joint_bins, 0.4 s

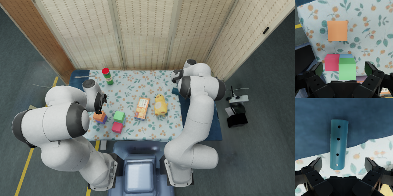R joints -12 47 0 -103 -1 149 50, 617 -385 146, -2 -1 -100, -96 28 2, 85. L joints -49 -2 53 -159 3 158 -117, 386 267 276, 0 0 -100, 95 -31 0, 85. Camera -92 -26 1340, 45 -3 -89, -4 -100 1

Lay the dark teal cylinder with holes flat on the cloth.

125 142 129 136 127 134 129 255 128 128 128 128 129 128 128 255
